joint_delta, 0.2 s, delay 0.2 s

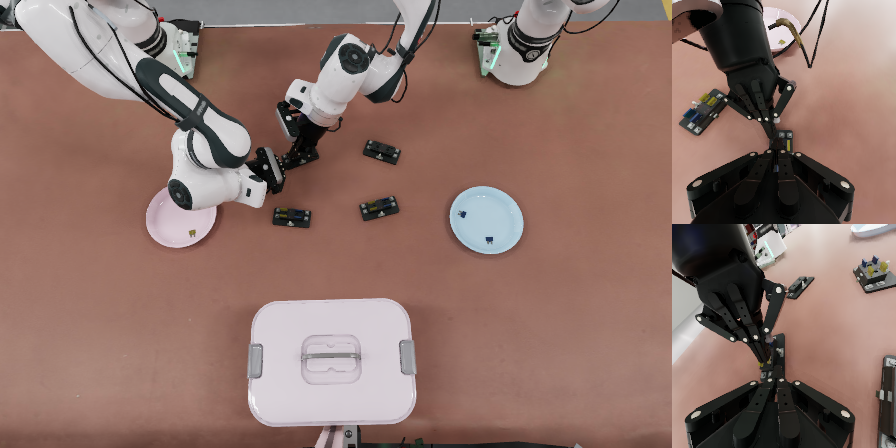R joints -2 38 33 -123 37 134 -106, 328 -135 22, -55 51 -66, 83 36 -42, 0. L joints -73 38 4 -111 -51 174 44, 303 -113 48, 11 -45 -88, -91 -41 9, 3. Camera 869 28 1034, -35 -3 -94, -1 100 -2

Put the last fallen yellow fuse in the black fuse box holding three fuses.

R497505502504499498500501 L507511490506498508511497
